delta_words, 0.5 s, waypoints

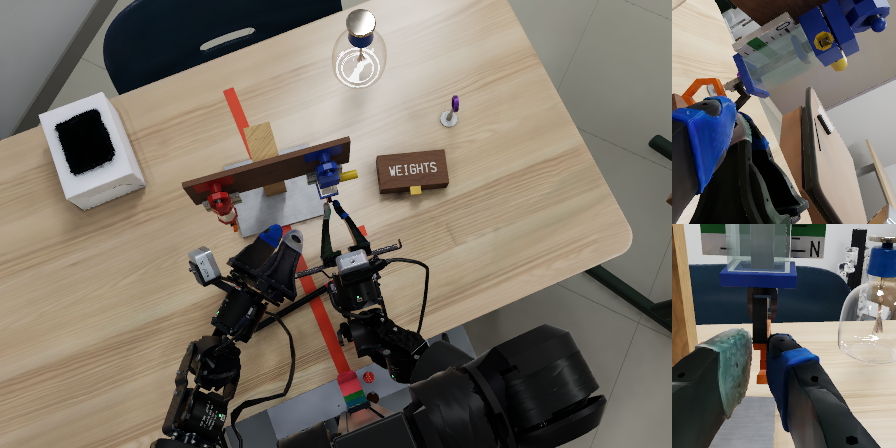R -3 959 259, -28 -19 94, 96 0 28, 5. L -65 888 203, 48 -8 87, 41 -86 -30, 69. Camera 1105, 0 97 23, 100 0 0

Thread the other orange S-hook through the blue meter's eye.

R left 1 down 1 away 5 tipnear 1 tipleft 1 close 5 L right 0 open 1
